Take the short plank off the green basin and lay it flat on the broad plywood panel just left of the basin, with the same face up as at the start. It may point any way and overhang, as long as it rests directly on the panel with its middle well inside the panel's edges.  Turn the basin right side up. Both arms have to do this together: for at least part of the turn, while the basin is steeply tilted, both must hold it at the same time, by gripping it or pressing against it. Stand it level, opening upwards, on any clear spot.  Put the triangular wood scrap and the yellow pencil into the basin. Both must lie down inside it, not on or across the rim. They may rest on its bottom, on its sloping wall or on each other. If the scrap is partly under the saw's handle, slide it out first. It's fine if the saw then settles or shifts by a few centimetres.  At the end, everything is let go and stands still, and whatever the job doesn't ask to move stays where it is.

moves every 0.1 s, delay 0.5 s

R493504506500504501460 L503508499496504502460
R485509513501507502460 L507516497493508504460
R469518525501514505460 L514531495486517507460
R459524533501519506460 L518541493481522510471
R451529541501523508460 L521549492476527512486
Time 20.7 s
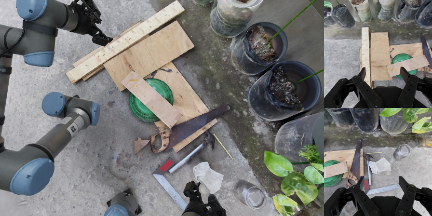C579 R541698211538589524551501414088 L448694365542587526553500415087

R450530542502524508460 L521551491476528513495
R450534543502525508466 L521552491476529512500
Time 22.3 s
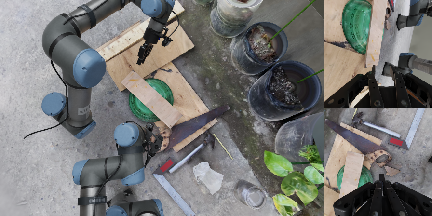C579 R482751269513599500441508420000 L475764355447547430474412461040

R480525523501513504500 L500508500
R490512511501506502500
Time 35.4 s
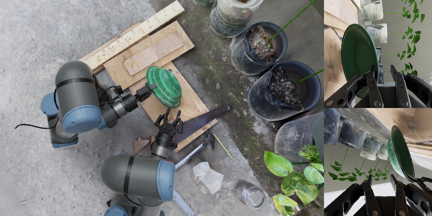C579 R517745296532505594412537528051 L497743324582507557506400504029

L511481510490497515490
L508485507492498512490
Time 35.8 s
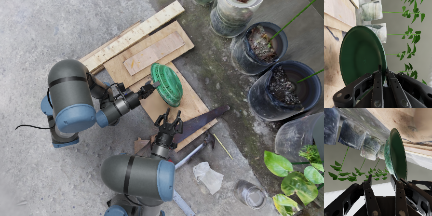C579 R517745296532505594412537528051 L499739326582509557507400505011

L507484507492498510490
L506490506493498510490
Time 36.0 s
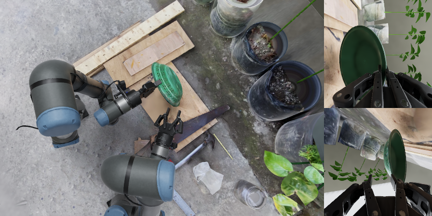C579 R517745296532505594412537528051 L501737328580520557516402511011

L505489505495498507490
L502496502498499503490
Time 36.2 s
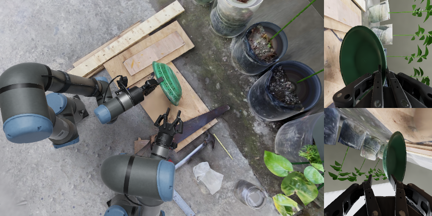C579 R517745296532505594412537528051 L503733329576532556526405519011

L499501501
hold
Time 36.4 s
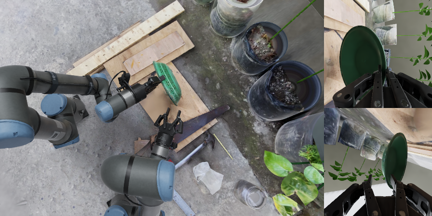C579 R517745296532505594412537528051 L504732330574537556530407522011

hold
hold
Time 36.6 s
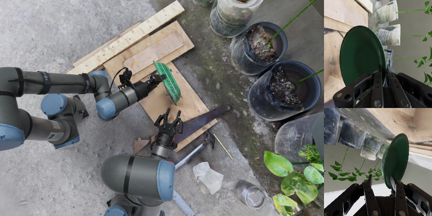C579 R517745296532505594412537528051 L505729331571544555535410527011

R499502508499506500500
R498504517499511501500
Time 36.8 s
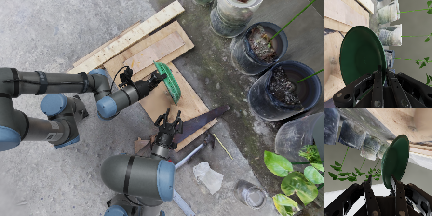C579 R517745296532505594412537528051 L505729331571544555535410527011

R501506529499515501500
R506506534500514501500
R510505532499508500500
R511504526500503500500
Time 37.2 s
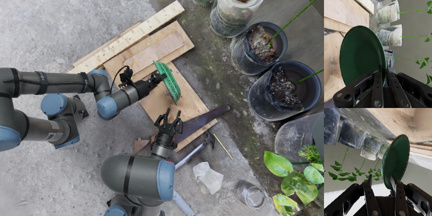C579 R517745296534506594412537530051 L505729331571544555535410527011

R508503514
R503502506
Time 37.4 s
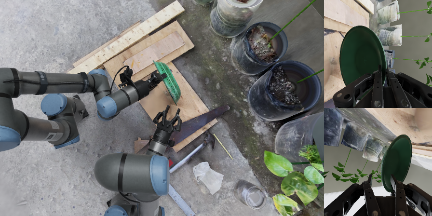C579 R517745301543506590415537538051 L505729331571544555535410527011

hold
hold
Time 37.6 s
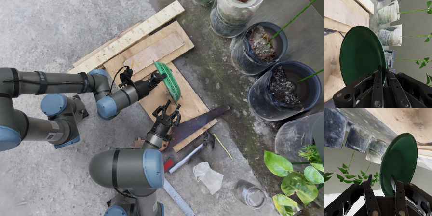C579 R518746308549507587418537544051 L505729331571544555535410527011

R501501500499500501460
R501501500499500501460 L501500500
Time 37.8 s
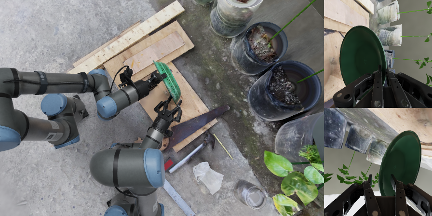C579 R520747311549506587418537544051 L505729331571544555535410527011

R501500500499500501460
R501500500500500500466 L501500500499500501490
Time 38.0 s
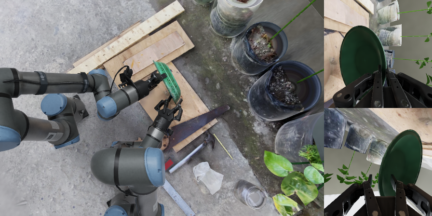C579 R520747311549506587418537544051 L505729331571544555535410527011

R501500500499500503482 L503500501498500503490
R501501501498500505488 L505500502497500505490
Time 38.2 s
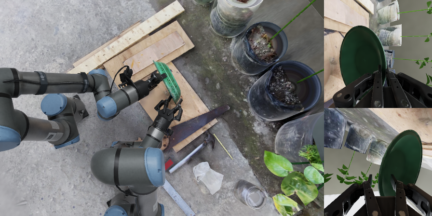C579 R520747311549507587418537543042 L505729331571544555535410527011

R503502502495500510488 L510501505495500510490
R505502502493500514488 L514502506493500514490
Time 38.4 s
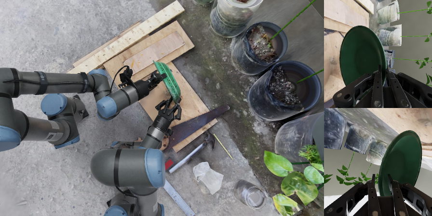C579 R520747311549508587418537543018 L505729331571544555535410527011

R507503503491500520490 L520503508490501519490
R507504503490500523490 L522505510488500522490
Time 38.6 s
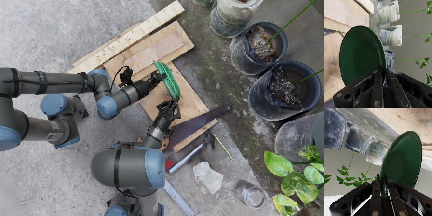C579 R521747311549508587417536543012 L505729331570545555536411527011

R507506503488500525490 L523509511487500525490
R507506503487500526490 L523511511487500526490
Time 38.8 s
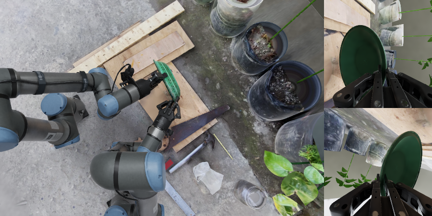C579 R521748312548513586416533542012 L507730332568550554540413529011

R506507503487501526490 L521514510487500526490
R506507503488501525490 L520515510487500525490
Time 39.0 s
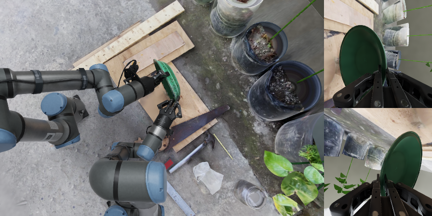C579 R522749312546524585412526540012 L510730334562560550550420534011

R504507502491501520490 L515515507490500521490
R504505501492500517490 L513513505491500517490
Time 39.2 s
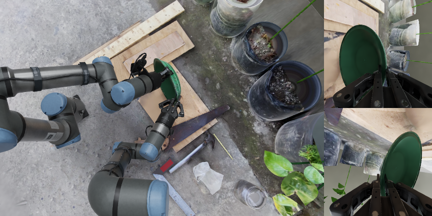C579 R523750313541537583409514539012 L514731336551573545562432540011

R502503500496500509490 L506508503495500510490
R502500500498500504490 L503504501498500504490
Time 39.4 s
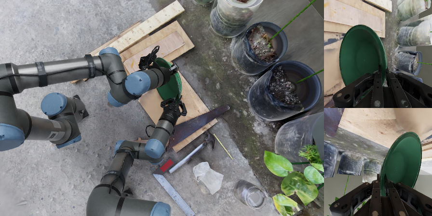C579 R524751313534551579408502538011 L519733338538584538572447545011

L499502500
hold
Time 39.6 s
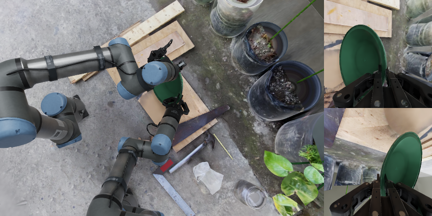C579 R525753314525562574408490539011 L522737340523592530579464549011

hold
hold
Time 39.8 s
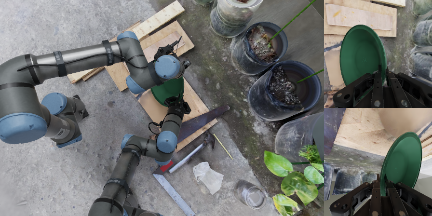C579 R526754314521566572409486539011 L524738340518595527581470550011

L497489496500500500540
R501499501 L495478493500500500540
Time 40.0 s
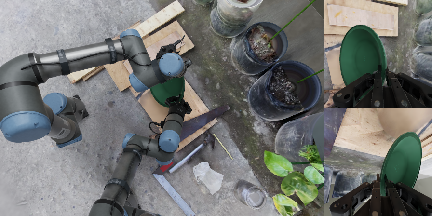C579 R526754314521566572409486539011 L523738340518594528581470550011

R498503498500503504490 L481467486499506502540
R495506495499505509490 L469464483499512503540
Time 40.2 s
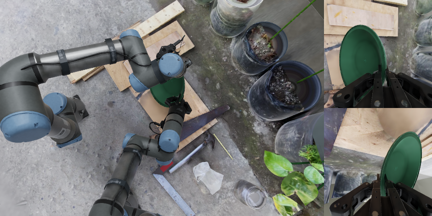C579 R526754314521566572409486539011 L523738340518594528581470550011

R490513490498510519490 L446479481498525506540
R487517487498514525490 L433497483497532508528
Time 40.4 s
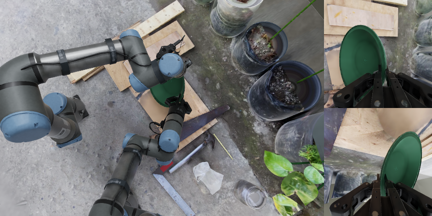C579 R526753314521566572409486539012 L523738341518594528581470550011

R484521484498517530490 L424509484497538510515
R483523483497518531490 L425508484497538509500
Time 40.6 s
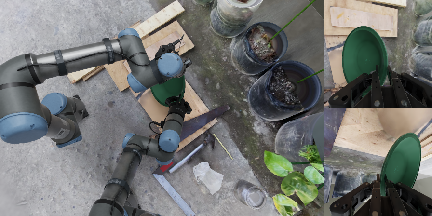C579 R526753314521566572410485540011 L521732338517595528582471549035

R483523484497518532490 L426514482497539509500
R484523484497518531490 L429520481497539509500
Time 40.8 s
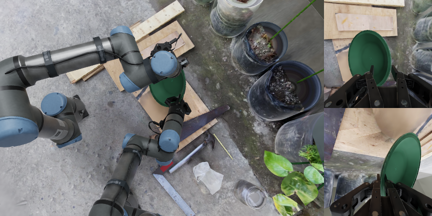C579 R524755312518569570414477545011 L513726335518595524588473538060

R484526485497517530490 L437533478497539510500
R485528485497516529490 L444541476497539510500
